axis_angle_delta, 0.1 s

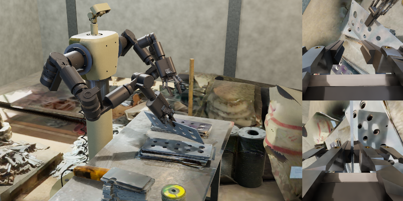R 499 -121 186, 38 47 -79, -31 -75 -59, 4. L 467 24 299, 48 -32 -81, -81 -52 -27, 38. Camera 948 -1674 900, -32 88 -34, 94 34 0

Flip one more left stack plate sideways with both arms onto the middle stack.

right position: 0.6 -1.2 -0.5; rotation: 0.65 -0.11 0.75 3.6; gripper: 0.0
left position: -0.2 -0.2 -0.1; rotation: 0.61 -0.04 -0.79 0.2; gripper: 4.0
